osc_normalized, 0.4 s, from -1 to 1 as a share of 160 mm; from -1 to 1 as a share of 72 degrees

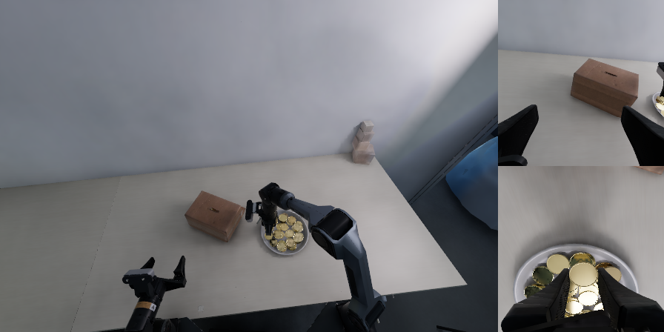R 343 -75 52, -2 -1 -100, 99 -16 -2, 33. L 176 275 194, 94 -13 -33, -9 -99 13, 96. Camera -64 16 915, 64 -3 -77, -8 -100 -3

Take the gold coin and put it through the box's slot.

[-0.021, 0.188, 0.169, 0.121, 0.041, -0.358, 0.43, 0.138, -0.189, 0.190, -0.070, 0.182, -0.076, -0.49]
